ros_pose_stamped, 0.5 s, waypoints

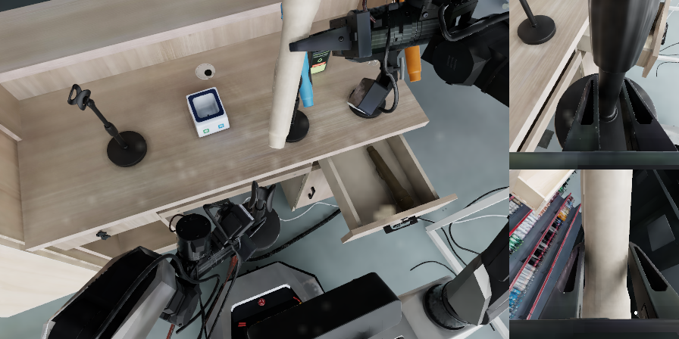R 396 -127 545, 19 98 -6, -66 18 73, 34. L 288 -36 199, 30 -87 -39, -95 -32 -2, 16. Camera 126 37 879, 36 -14 -92, -37 -93 0
right_pose: {position: {x: 0.3961, y: -0.1274, z: 0.5455}, orientation: {x: -0.200, y: 0.700, z: 0.610, w: 0.312}}
right_gripper: {position: 0.0343}
left_pose: {position: {x: 0.2877, y: -0.0361, z: 0.1992}, orientation: {x: 0.672, y: -0.491, z: 0.454, w: 0.316}}
left_gripper: {position: 0.0161}

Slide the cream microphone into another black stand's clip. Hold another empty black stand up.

right_pose: {position: {x: 0.3816, y: -0.1087, z: 0.5262}, orientation: {x: -0.230, y: 0.684, z: 0.612, w: 0.324}}
right_gripper: {position: 0.0000}
left_pose: {position: {x: 0.2884, y: -0.0366, z: 0.2007}, orientation: {x: 0.671, y: -0.490, z: 0.458, w: 0.317}}
left_gripper: {position: 0.0000}
